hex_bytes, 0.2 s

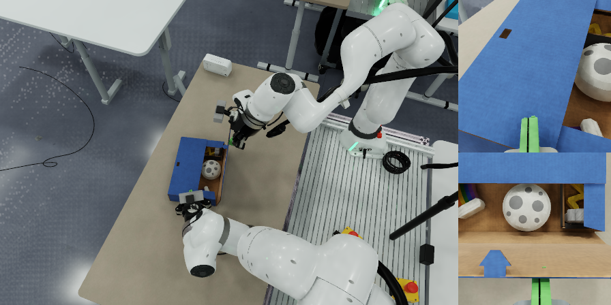R 11 950 604, -42 91 5, 12 0 99, 0. L -139 1091 466, -21 45 87, 97 0 23, 0. Camera 1169, 0 86 51, 100 0 0

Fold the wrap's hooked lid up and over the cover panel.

9157F786D8027FB800FFF800800800800800800FF4
